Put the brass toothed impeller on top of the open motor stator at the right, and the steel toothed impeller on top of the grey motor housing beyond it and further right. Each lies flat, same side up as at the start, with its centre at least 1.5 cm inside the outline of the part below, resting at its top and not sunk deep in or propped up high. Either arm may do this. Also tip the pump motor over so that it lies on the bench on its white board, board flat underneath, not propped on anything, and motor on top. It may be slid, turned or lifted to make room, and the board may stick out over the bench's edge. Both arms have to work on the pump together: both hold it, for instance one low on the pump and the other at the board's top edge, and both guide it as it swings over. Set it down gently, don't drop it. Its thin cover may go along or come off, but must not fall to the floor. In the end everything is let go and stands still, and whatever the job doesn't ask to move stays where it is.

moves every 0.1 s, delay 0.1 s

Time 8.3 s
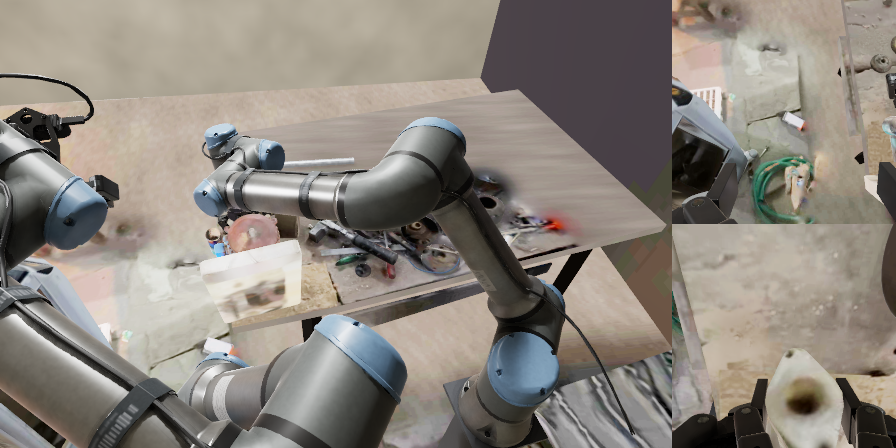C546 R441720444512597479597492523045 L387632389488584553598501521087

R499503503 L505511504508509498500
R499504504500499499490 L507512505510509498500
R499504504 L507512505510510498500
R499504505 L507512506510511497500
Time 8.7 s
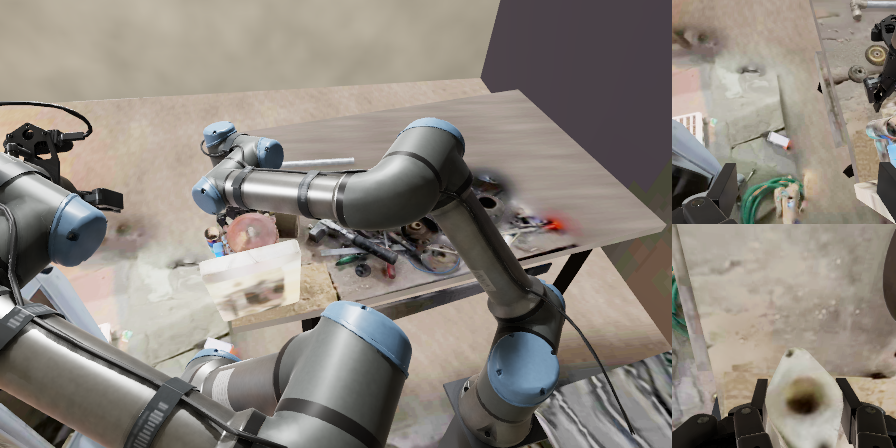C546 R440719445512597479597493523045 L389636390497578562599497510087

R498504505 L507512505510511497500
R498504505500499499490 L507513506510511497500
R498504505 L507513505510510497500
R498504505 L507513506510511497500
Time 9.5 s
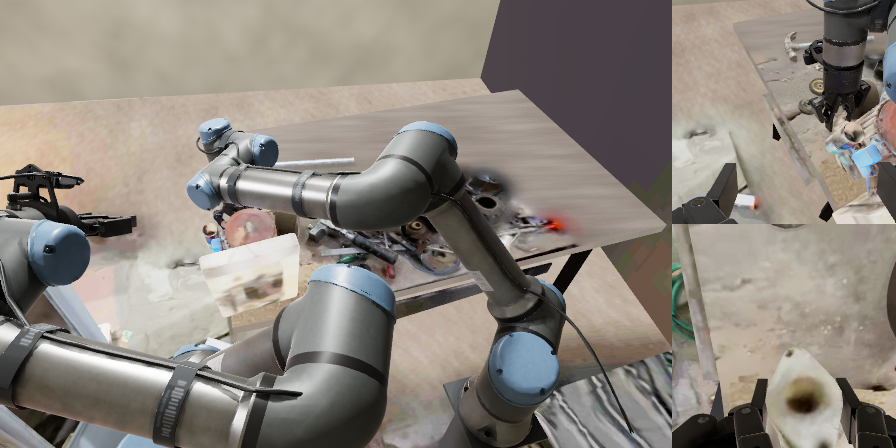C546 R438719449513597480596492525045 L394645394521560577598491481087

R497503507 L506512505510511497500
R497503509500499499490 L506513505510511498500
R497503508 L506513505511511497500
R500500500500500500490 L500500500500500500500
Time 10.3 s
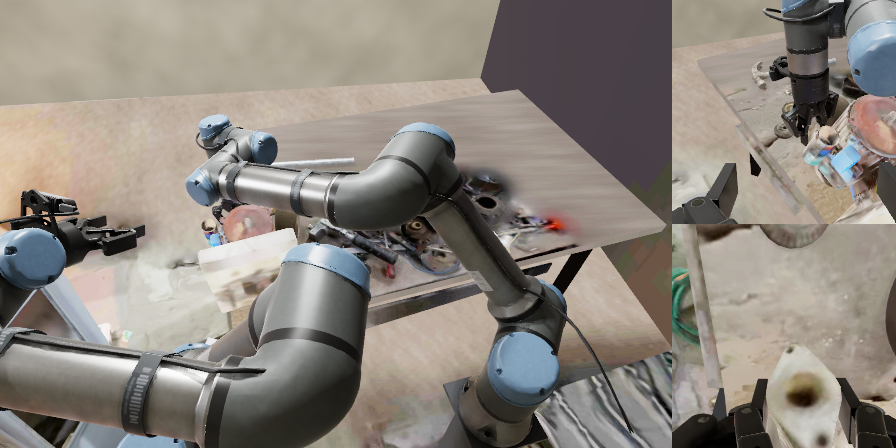C546 R437718451512598481596494526045 L397650397535547581593492465087

R508504485
R506504489
R503503493
R501503497
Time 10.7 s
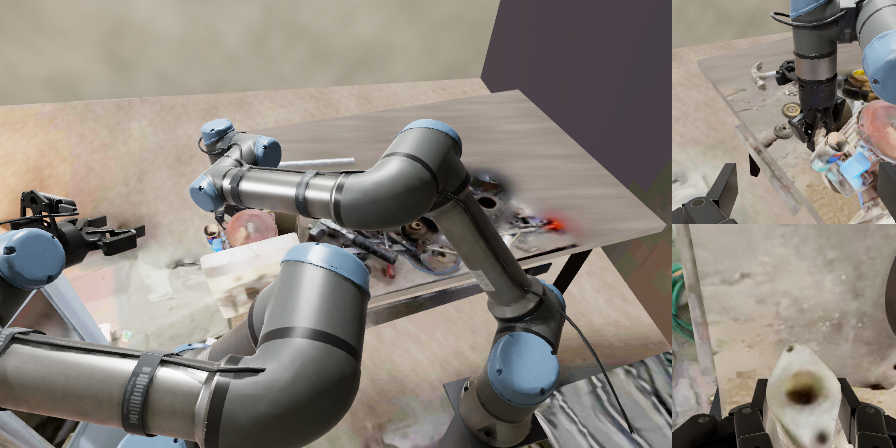C546 R439718448512598481596494526045 L397650396535547581593491465087

R501503497
R501503497
R501503497
R501503497
R501503497
R501503497
R501503497
R501503497
R501503497
R501502497
R501502497500500500490
R502500496501500500490
R502499496502500500490
R502497496503500500490
R502497496
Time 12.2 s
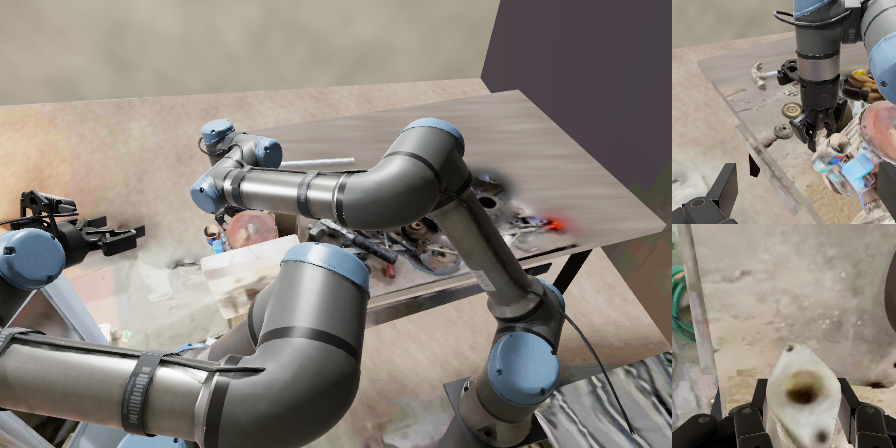C546 R439718447511598483596494526045 L397650396535547581593491465087

R502497496502500501490
R502498496502500501490
R501499497
R501499498
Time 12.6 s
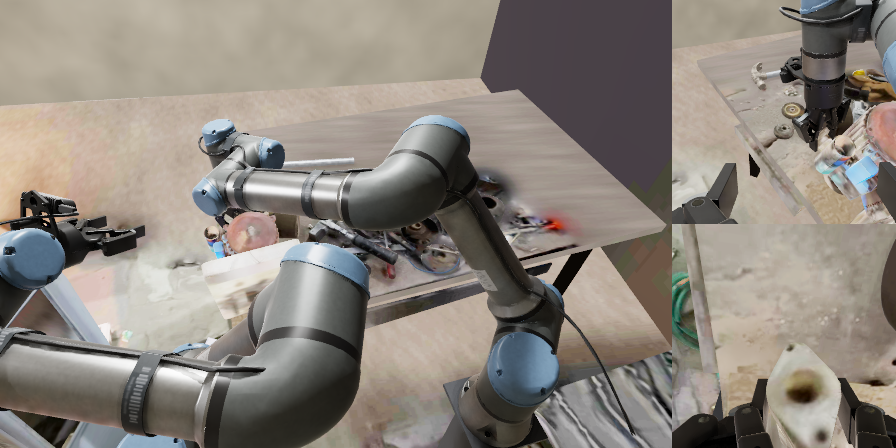C546 R439716446509599486596495526045 L397650396535547581593491465087

R501501498
R501501498
R501501498
R501501499
R501501499
R501502499
R501502499
R501502499
R501502499
R501502499
R501502499
R501502499
R501502499
R501502499 L501500501
R500502500 L501501501501502500500
R500502501 L502503502503503500500
R499502502 L502504502504504499500
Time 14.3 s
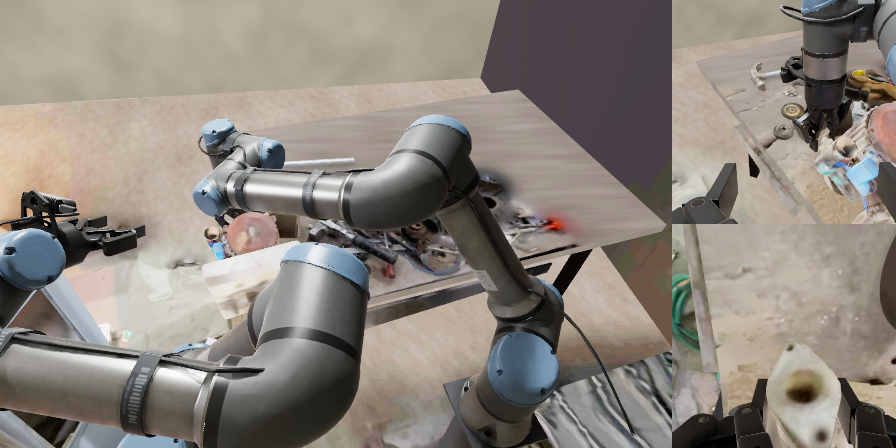C546 R440716446509599486596494526045 L397650397536546581593491464087

R499502504 L503504503505505499500
R498502505 L503506502505506499500
R498502506 L504507503506507499500
R498501507 L504507503506506499500
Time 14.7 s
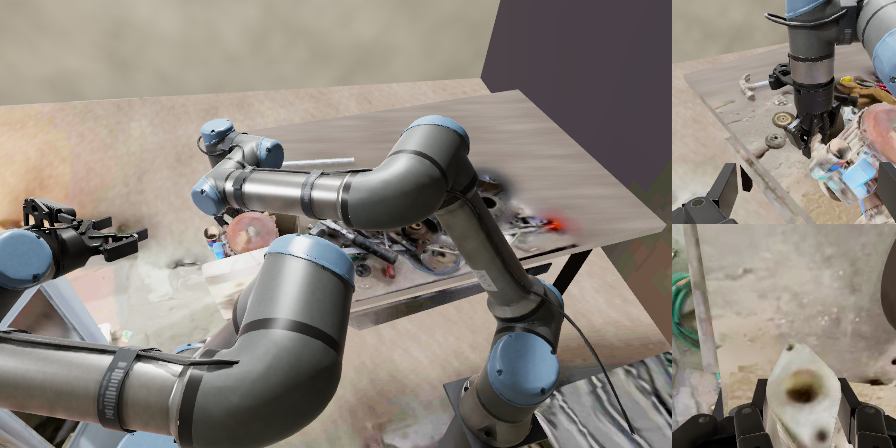C546 R439716446510599486596494526045 L398652398542541581590493457087

R498501508 L505507504506507498500
R498501508 L505507503506507498500
R498502509 L505508504506507498500
R498502509 L504507503507507499500
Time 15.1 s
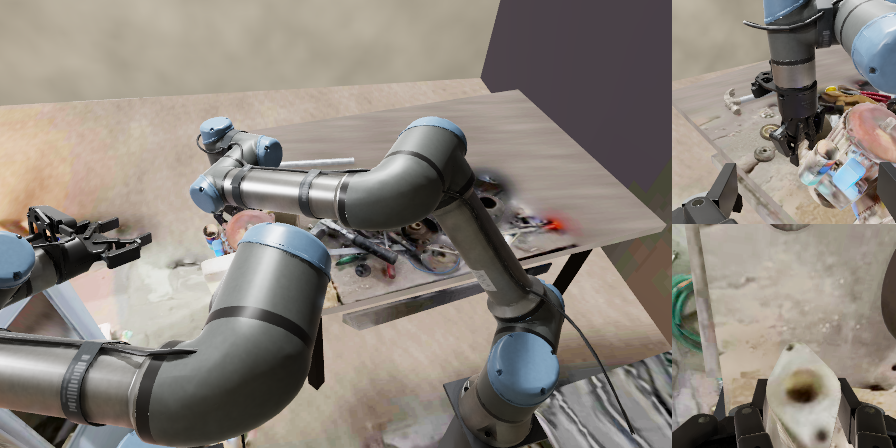C546 R438716448510599486596494526045 L400655399549534580586494450087

R498502510 L505507504507507499500
R498501510 L505507503507507498500
R497501510 L504507504506507498500
R497501511 L504507503506507499500
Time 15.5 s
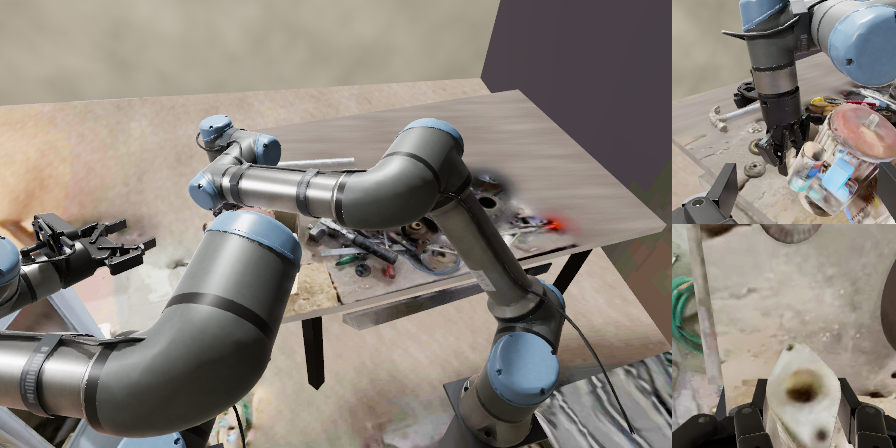C546 R437716451510599486596494526045 L402658400557526578581497442087

R497502511 L504507503506508499500
R497502512 L505507503507507499500
R496502512 L504507503507507498500
R496501513 L505507503507507499500
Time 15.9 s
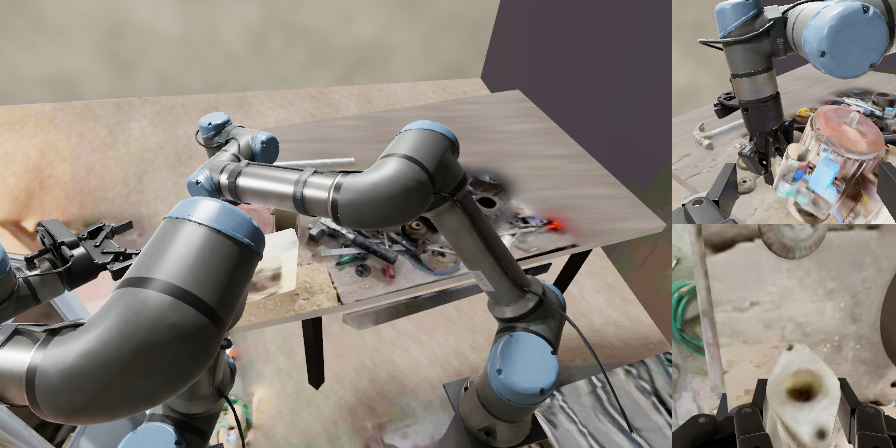C546 R436716454510599486596494526045 L403660401564518575576500435087

R496501513 L504507503506508499500
R496501513 L504507503506508499500
R496502513 L504507503506507498500
R496502513 L504507503507507498500
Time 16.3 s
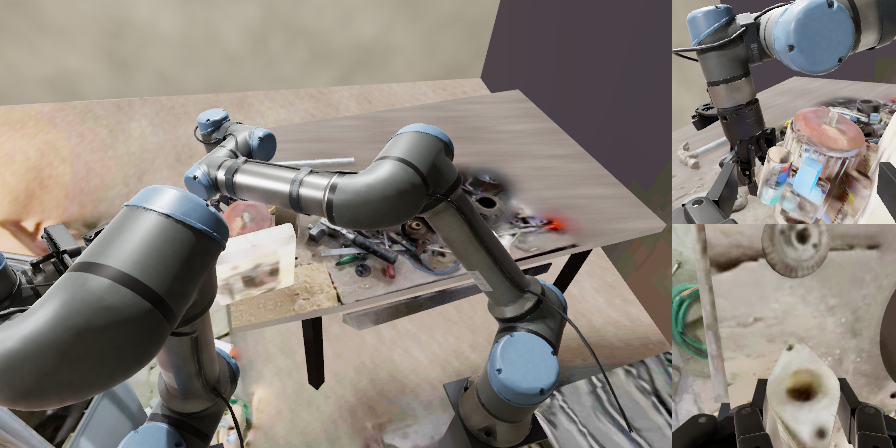C546 R434716457510599486596494526045 L405663402571511570570504428087

R496502514 L505507504507507499500
R496502514 L504507503507507499500
R496502513 L505507503506507499500
R496501513 L504507503506507498500
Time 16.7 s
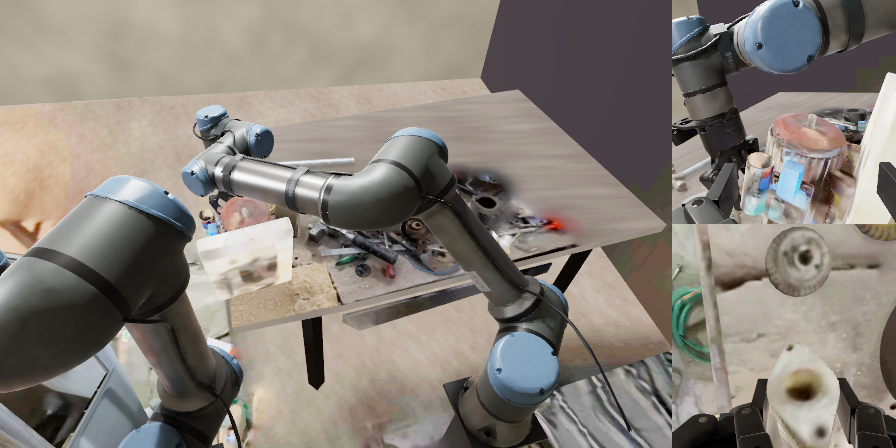C546 R433716461510599486596494526045 L406666403577504564564509423087

R496501513 L504507503506508498500
R500500500 L500500500500500500500
R500500500 L500500500500500500500
R505499493
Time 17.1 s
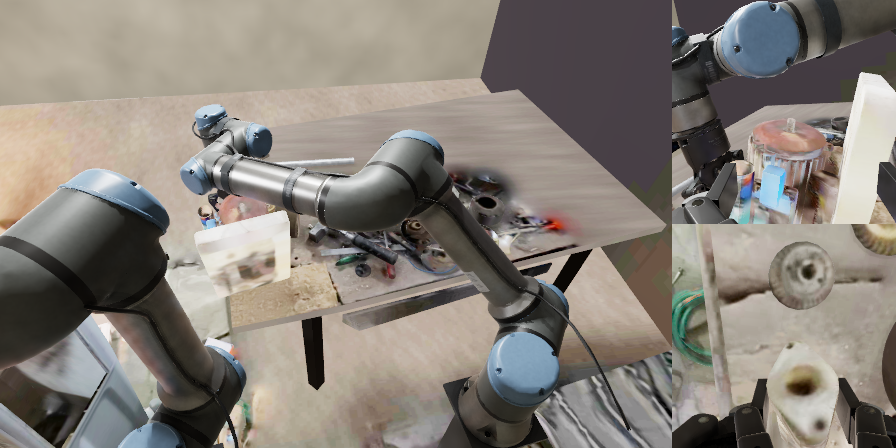C546 R432717463510598486596494526045 L407668404580500560560511421087

R504496491 L501502501
R508496486
R505499486
R504500491
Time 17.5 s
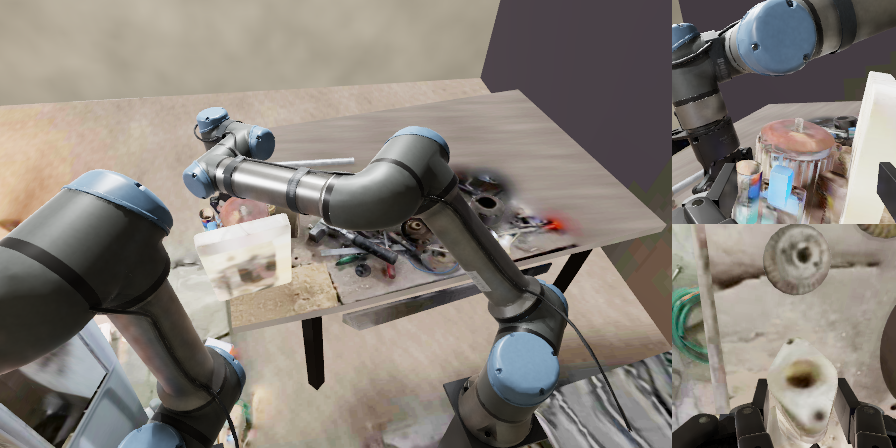C546 R434717460510599486596494526044 L407668404580500560560511421087

R502500495
hold
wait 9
L505502497502503499500
L509504494504506498500
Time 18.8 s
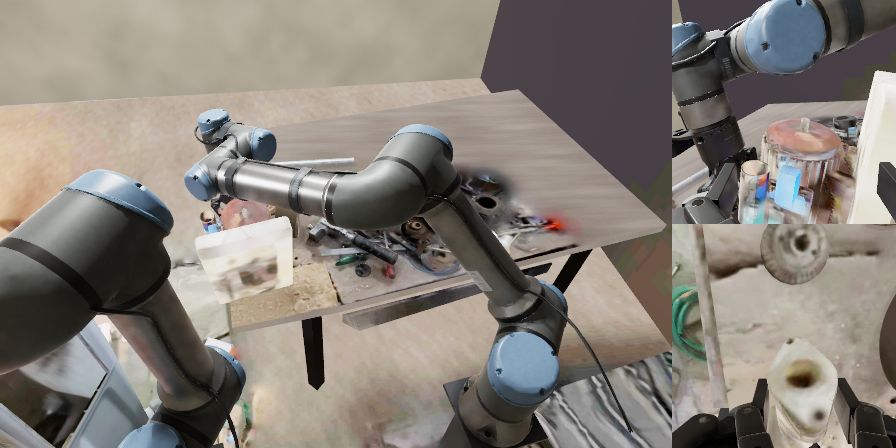C546 R435717458510599486596494526044 L407668404580500560559511420087

L509504494504506498500
L509504494504506498500
L511505493505506498500
L513506491506508497500
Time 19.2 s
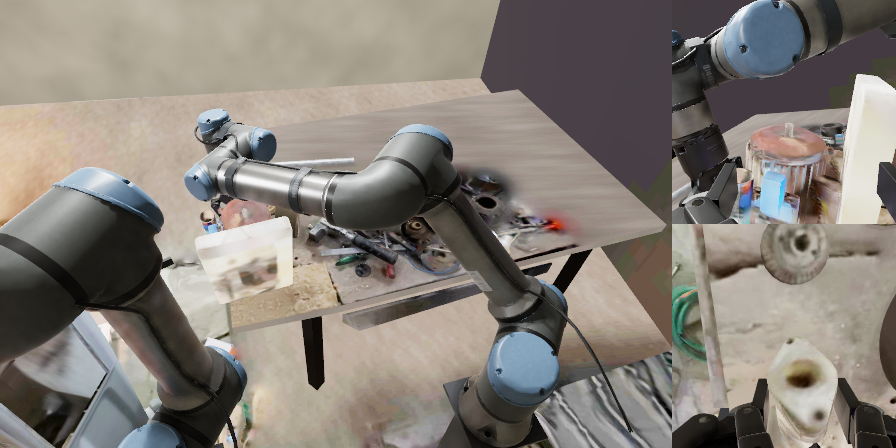C546 R435717458510599486596494526044 L411669402584495553554514417087

L513506491506508497500
L513506491505508497500
L513506491505508497500
L513505492505508497500
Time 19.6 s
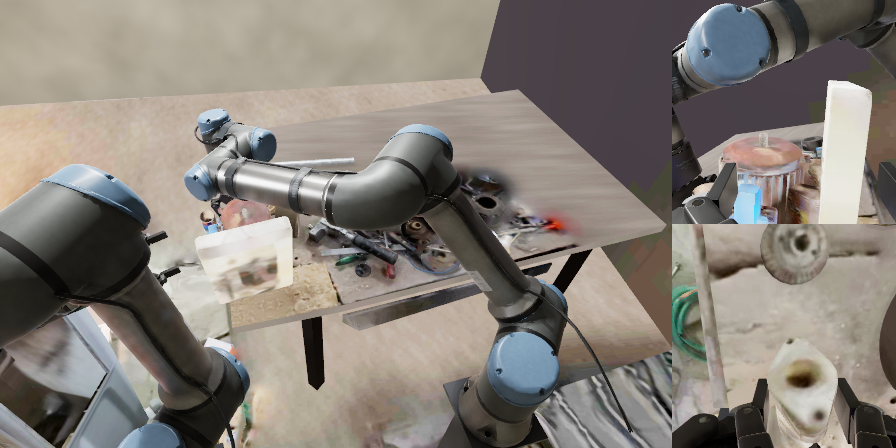C546 R435717458510599486596494526044 L416671398589489544546519413087

L514505492506508497500
L514505493506508497500
L515504494505507498500
L514502496503506498500
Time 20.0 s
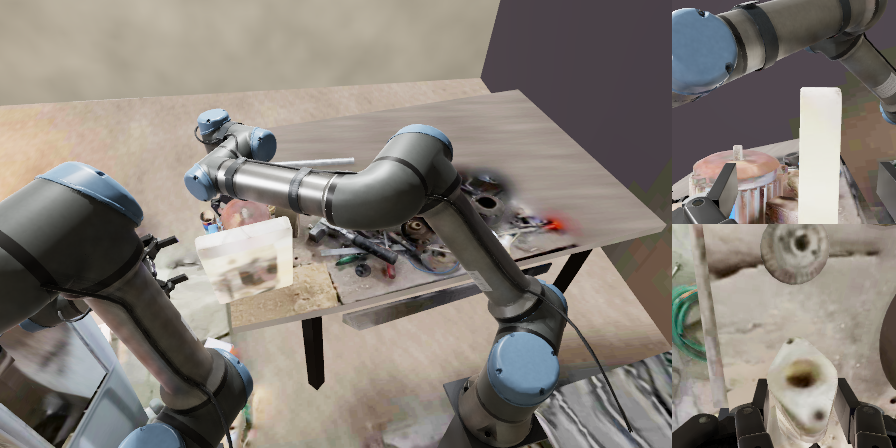C546 R435717458510599486596494526044 L421673396592483534537524410087

L514501497503504498500
L510501498502503498500
L509500499
L508499501
